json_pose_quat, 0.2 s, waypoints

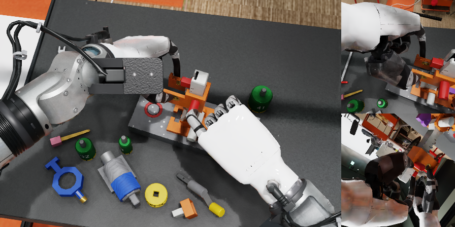R 355 -43 170, 69 45 -57, 11 71 70, 24, tips 10 85 182, 0 124 182, -11 82 116, -28 85 117, -46 87 119. L 414 9 149, -10 -51 -85, -99 15 2, 33, tips 6 -77 185, -4 -128 181, -16 -84 118, -33 -83 117, -51 -87 118. Camera 93 -33 765, 40 6 -91, 14 -99 0
{"right": {"position": [0.355, -0.043, 0.170], "rotation": [0.329, 0.190, 0.864, 0.330], "gripper": 0.024, "thumb": [0.010, 0.085, 0.182], "index": [0.000, 0.124, 0.182], "middle": [-0.011, 0.082, 0.116], "ring": [-0.028, 0.085, 0.117], "little": [-0.046, 0.087, 0.119]}, "left": {"position": [0.414, 0.009, 0.149], "rotation": [0.214, 0.629, -0.728, 0.168], "gripper": 0.033, "thumb": [0.006, -0.077, 0.185], "index": [-0.004, -0.128, 0.181], "middle": [-0.016, -0.084, 0.118], "ring": [-0.033, -0.083, 0.117], "little": [-0.051, -0.087, 0.118]}}

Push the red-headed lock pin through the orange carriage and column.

{"right": {"position": [0.354, -0.042, 0.170], "rotation": [0.328, 0.188, 0.864, 0.332], "gripper": 0.032, "thumb": [0.010, 0.086, 0.182], "index": [0.000, 0.123, 0.182]}, "left": {"gripper": 0.000, "thumb": [0.006, -0.076, 0.185]}}
